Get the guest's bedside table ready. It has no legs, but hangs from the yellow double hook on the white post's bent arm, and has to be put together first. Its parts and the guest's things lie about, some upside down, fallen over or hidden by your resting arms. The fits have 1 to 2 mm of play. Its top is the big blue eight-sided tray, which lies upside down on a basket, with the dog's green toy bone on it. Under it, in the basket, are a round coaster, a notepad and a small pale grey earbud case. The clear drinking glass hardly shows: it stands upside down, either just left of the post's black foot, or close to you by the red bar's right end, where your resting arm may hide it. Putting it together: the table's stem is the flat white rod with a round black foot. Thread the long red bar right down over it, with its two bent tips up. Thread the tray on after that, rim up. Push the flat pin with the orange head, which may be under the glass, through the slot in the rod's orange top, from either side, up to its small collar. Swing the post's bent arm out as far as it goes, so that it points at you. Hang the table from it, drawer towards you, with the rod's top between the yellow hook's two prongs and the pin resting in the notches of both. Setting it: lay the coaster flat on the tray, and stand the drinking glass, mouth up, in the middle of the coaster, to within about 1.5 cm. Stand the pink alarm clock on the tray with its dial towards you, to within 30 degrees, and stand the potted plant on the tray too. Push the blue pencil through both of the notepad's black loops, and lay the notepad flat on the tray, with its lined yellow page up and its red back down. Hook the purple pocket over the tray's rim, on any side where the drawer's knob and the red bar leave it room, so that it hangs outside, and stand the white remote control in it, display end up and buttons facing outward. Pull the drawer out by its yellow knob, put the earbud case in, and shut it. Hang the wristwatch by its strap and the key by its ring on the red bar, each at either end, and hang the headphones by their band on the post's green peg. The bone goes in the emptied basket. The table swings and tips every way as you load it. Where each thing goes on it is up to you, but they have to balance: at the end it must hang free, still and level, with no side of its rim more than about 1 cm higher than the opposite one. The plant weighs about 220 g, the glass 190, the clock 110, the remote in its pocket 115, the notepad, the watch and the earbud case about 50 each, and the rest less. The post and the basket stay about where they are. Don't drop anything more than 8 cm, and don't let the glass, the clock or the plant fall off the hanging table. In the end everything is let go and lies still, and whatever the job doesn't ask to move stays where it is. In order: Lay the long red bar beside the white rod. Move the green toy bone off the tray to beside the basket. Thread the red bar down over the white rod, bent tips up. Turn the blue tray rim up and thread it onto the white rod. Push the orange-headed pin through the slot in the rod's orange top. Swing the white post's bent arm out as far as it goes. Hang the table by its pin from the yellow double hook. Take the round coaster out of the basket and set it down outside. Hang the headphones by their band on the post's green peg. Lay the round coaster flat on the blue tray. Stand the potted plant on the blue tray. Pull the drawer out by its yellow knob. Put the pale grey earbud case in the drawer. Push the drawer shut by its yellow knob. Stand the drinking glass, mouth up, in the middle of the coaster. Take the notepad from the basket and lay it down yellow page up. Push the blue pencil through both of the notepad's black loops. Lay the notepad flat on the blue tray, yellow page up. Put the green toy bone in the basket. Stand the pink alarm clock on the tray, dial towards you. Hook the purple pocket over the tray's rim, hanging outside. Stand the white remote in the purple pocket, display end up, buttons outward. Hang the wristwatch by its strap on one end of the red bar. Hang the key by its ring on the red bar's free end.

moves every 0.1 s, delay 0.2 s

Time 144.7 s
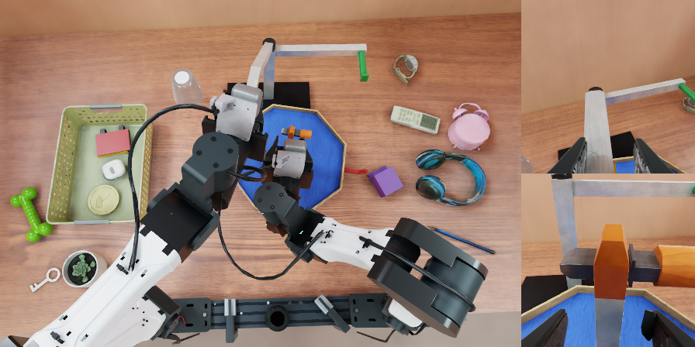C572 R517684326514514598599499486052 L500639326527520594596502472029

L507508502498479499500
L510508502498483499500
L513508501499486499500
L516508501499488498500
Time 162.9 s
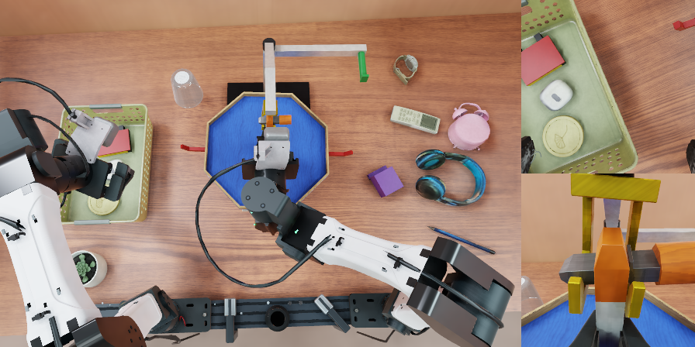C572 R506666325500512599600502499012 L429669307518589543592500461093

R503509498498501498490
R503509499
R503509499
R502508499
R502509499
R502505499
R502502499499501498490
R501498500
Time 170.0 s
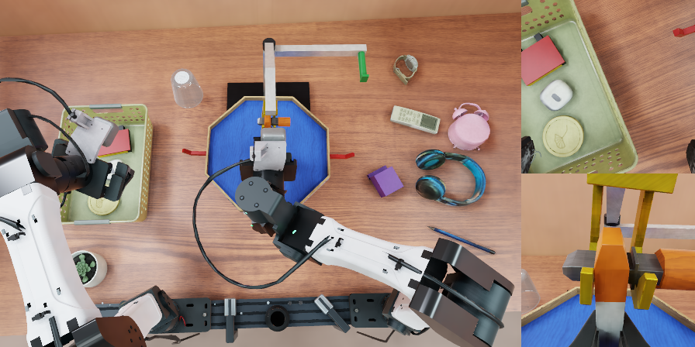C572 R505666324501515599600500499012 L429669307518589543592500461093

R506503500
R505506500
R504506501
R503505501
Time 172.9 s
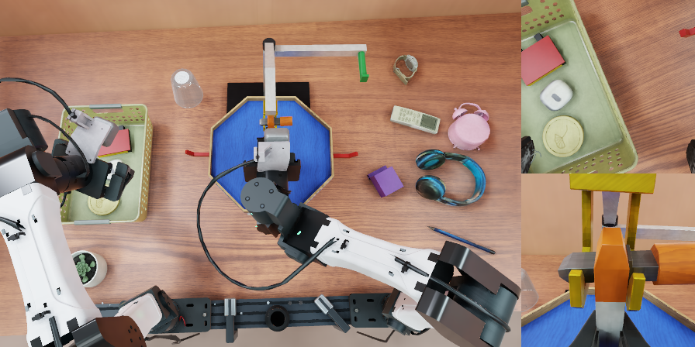C572 R506666324501515599600499499012 L429669307518589543592500461093

R497506500
R497506500
R497505500
R497505500
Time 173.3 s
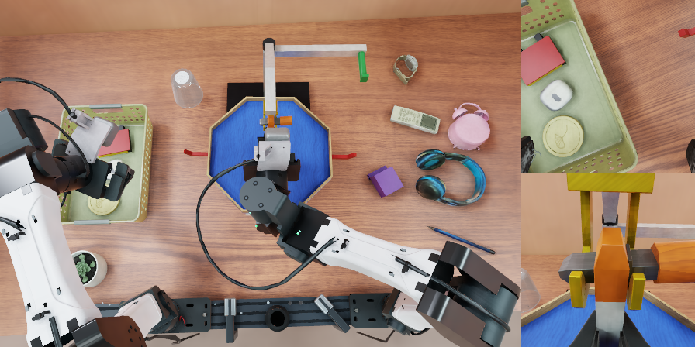C572 R506666324501515599600501499012 L429669307518589543592500461093

R498505500
R498505500
R498505500
R498505500
R498505500
R499505500
R499504500
R499504500
R499504500
R500504500
R500504499
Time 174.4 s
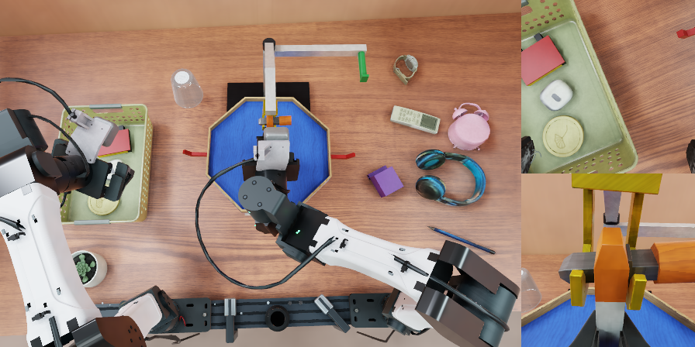C572 R506666324500516599600501499012 L429669307518589543592500461093

R500504499
R500501500501499499490
R501498500502500499490
R501496500
R502493500503500498490
R502493499503500498490
R503494499
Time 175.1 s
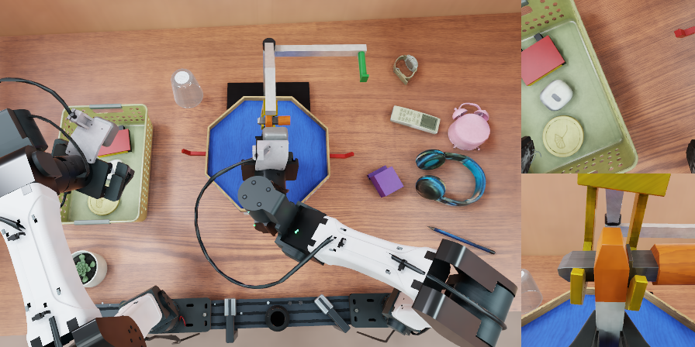C572 R505666324500515599600501500012 L429669307518589543592500461093

R503494499
R503494499
R502493499
R501492499502499500490
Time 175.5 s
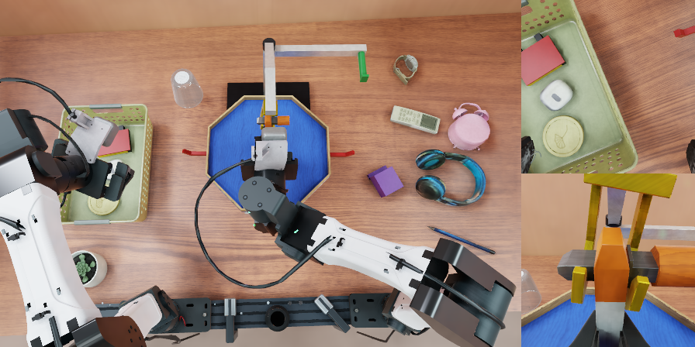C572 R505666325500514599600499500012 L429669307518589543592500461093

R501492499
R501492499
R500492499
R500492499
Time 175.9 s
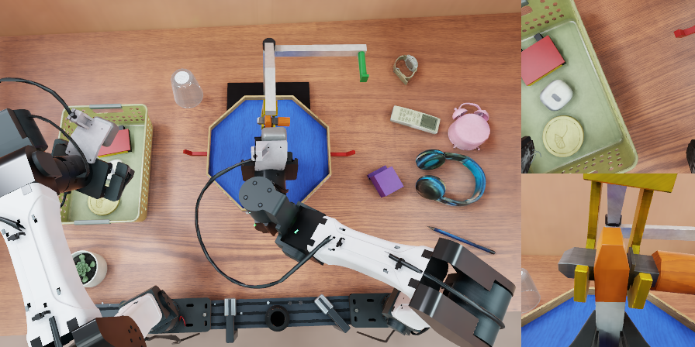C572 R505667325500514599600499500012 L429669307518589543592500461093

R500492499
R500493499
R501493499
R501493499
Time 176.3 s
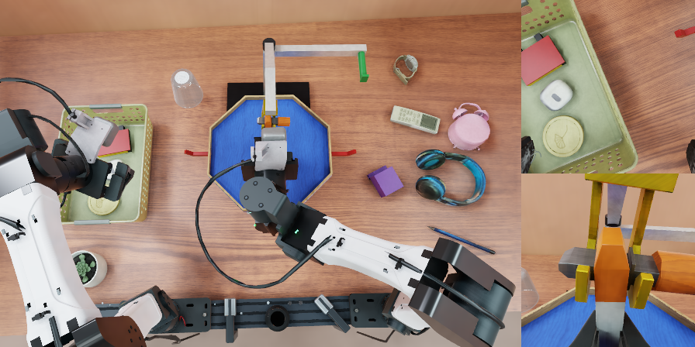C572 R505667325500514599600497500012 L429669307518589543592500461093

R501493500
R501493499
R501494499
R501494500
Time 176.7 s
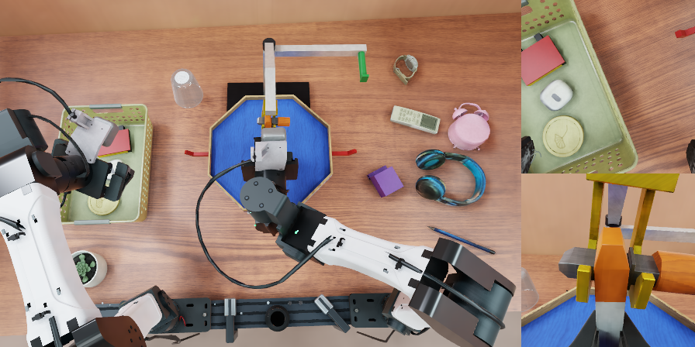C572 R505666324499514599600497501012 L429669307518589543592500461093

R501494500
R501494500
R501497500500501502490
R501499500499501502490
R502501500
R502502500498501502490
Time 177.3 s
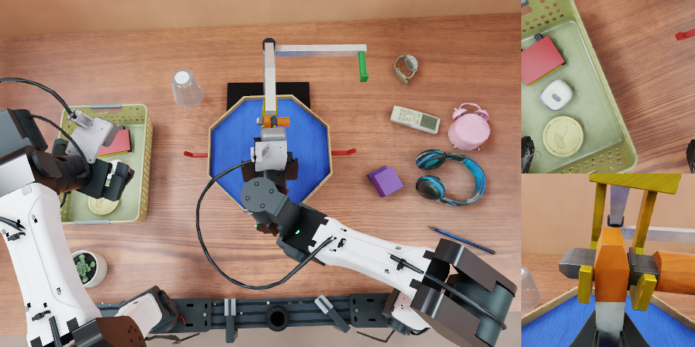C572 R505666324499514599600497502012 L429669307518589543592500461093

R503502501
R503502501
R502502501
R502502502
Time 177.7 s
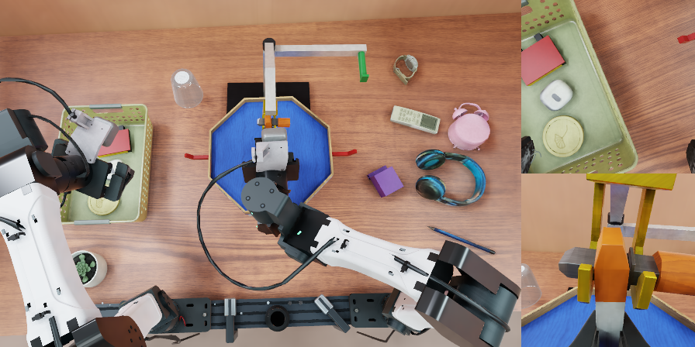C572 R505666324498515599600497502012 L429669307518589543592500461093

R502502502
R502502501
R502502501
R502502501
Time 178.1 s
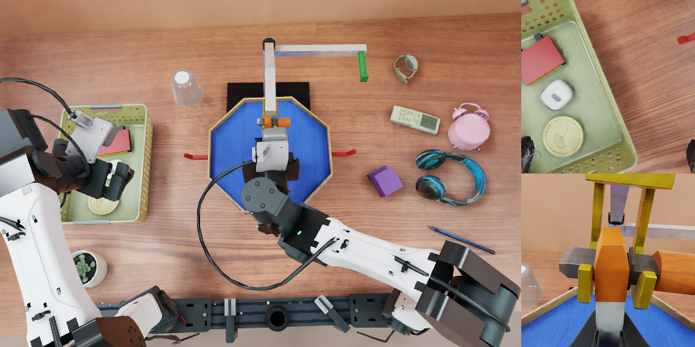C572 R505666324498515599600498503012 L429669307518589543592500461093

R502501502
R502501501
R502501501
hold
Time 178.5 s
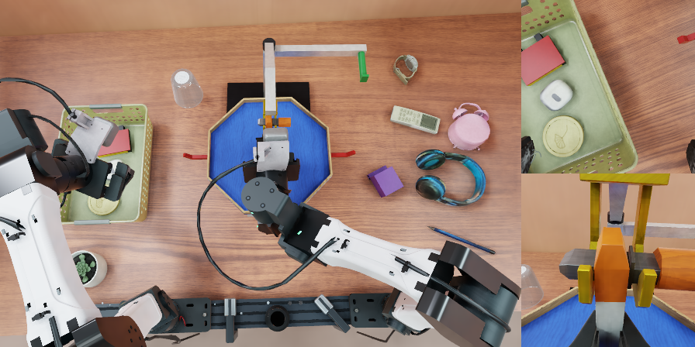C572 R506667324498516599600499502012 L429669307518589543592500461093

hold
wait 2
R500501500500501500534
R500501500500500500534
R500501501500500500523
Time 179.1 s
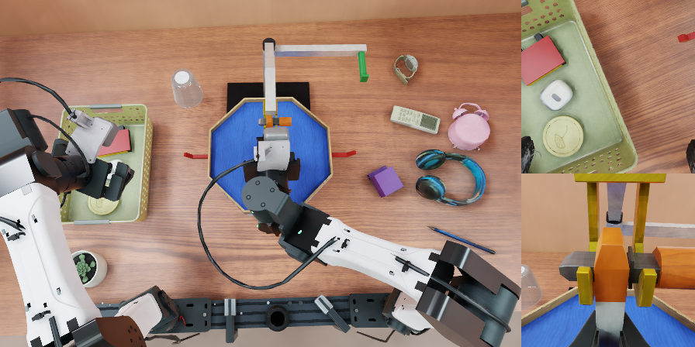C572 R506666324498516599600500502022 L429669307518589543592500461093

R498505501
R497505501
R497505500
R497505500
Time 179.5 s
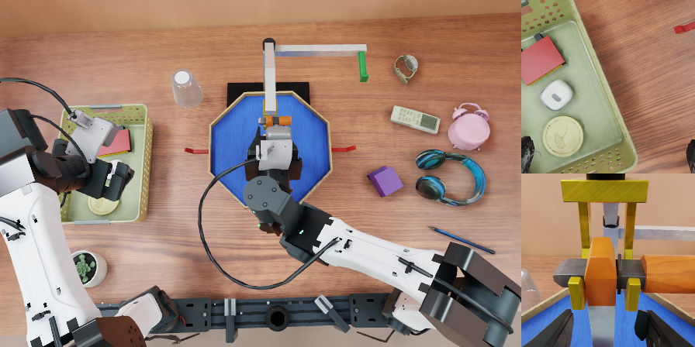C572 R507665324499515599600500501044 L429669307518589543592500461093

R497505500
R497504490 L490509500494495501500
R498502479 L480518499487490502500
R500500466 L473523499483487503500
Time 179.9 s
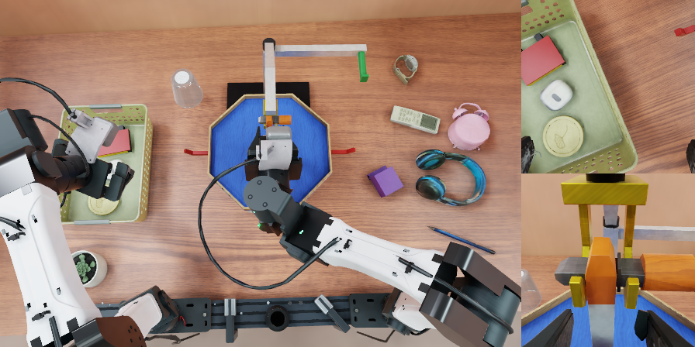C572 R507665324499515599600501501044 L429669307518589543592500461093

R503497456 L470521498483486505500
R507496460 L474514498487487506500
R510497461 L473514498486487506500
R510500459500503499500 L470517497484485506500
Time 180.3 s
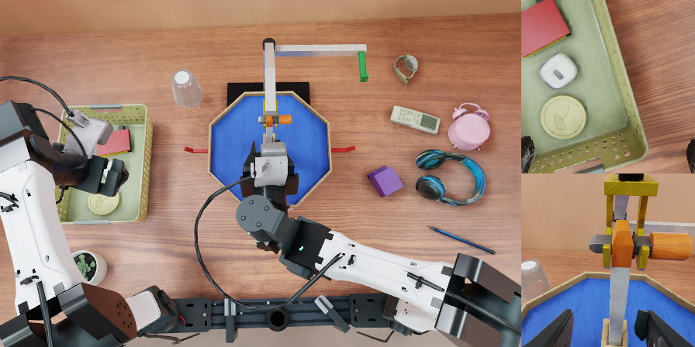C572 R504663313496515599600500504044 L421678307512595527596496472093

R509501467 L474514498487488505500
R525501483498507504500 L474515497486488505500
R540504496495510506500 L473514497486487506500
R536500499496509509500 L475513499488488506500
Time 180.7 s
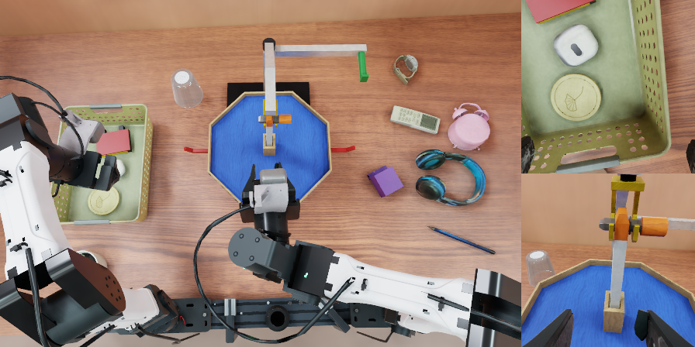C572 R506664303499518598600495502044 L415684307507599514599495484093

R537498502497509513500 L477518497488489505500
R541502503495509511500 L478520496488489505500
R546506503493510510500 L477523496487489505500
R533508501494506508500 L481517497490491505500
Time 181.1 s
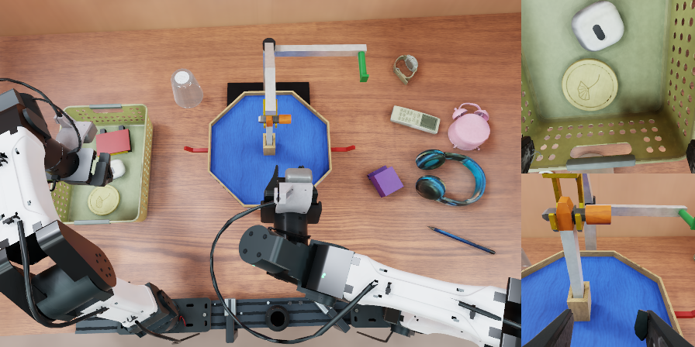C572 R518663304507523597600501492044 L409690307504600502600496495093

R531510501493506508500 L486519497494494504500
R536513501491506506500 L490523497497496504500
R543513502490507507500 L493531495497497503500
R532511501493505507500 L498530490495498501500
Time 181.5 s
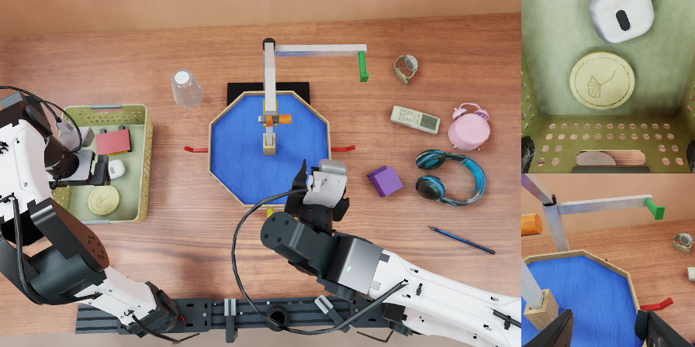C572 R531663305515530594598507482044 L404696308501600496600499501093

R531515499492505506500 L499520490495498500500
R535519499489505504500 L499510492496499500500
R542519500488506505500 L498507494497499501500
R531516498491504504500 L499507494497499501500
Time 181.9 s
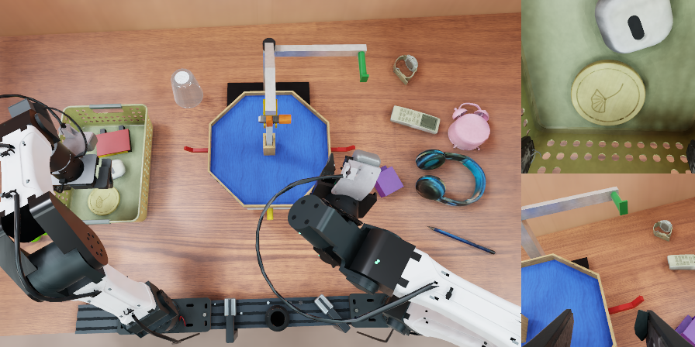C572 R543664307521538590595514472044 L404702307501600494600499502093

R529519497489503504500 L499506494497499501500
R533522497487504503500 L499506494497499500500
R540522497486506504500 L499505495
R526519496489502503500 L499504496
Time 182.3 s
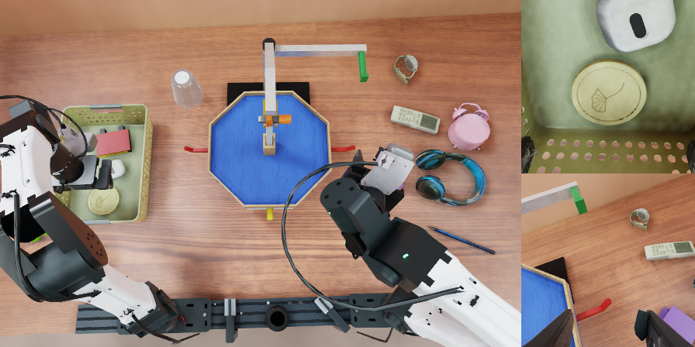C572 R556665308527546585590519461044 L404703306500600493600500503093

R524520495488502504500 L499502498
R529522494486503504500
R534522495486505505500
R533520494486504507500
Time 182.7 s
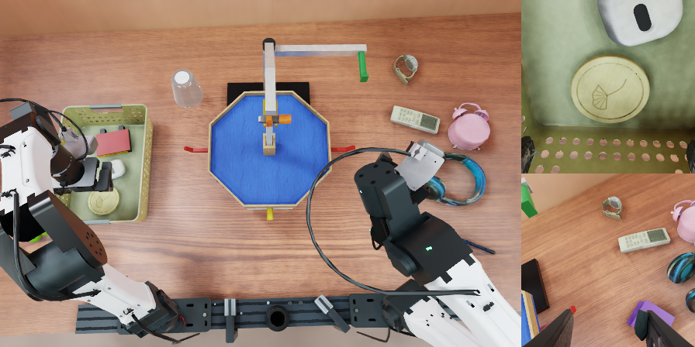C572 R568668308533556576584519449044 L404704305501600492600500503093

R532519494485504508500
R526516495487503508500
R524514496488503509500
R526515495487504510500
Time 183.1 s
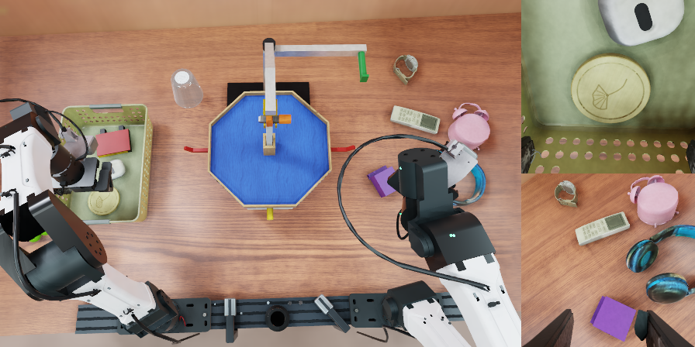C572 R583674306538567563574518436044 L404704305501600491600500503093

R521514496488503509500
R521514496489503509500
R524516494488505510500
R520513494490504508500
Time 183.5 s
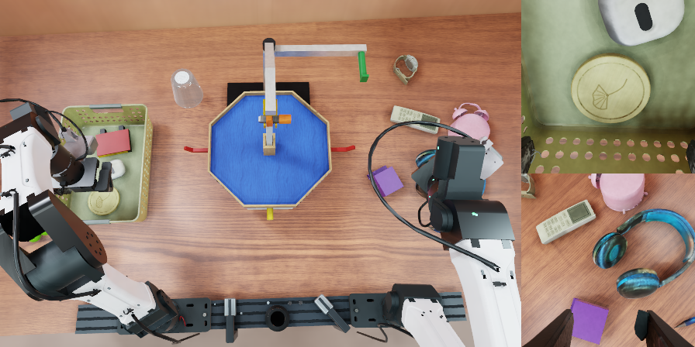C572 R594679304538578550565516426044 L404704305501600491600500503093

R520514495490504509500
R524514493489506510500
R520513494490505508500
R520514494490505509500
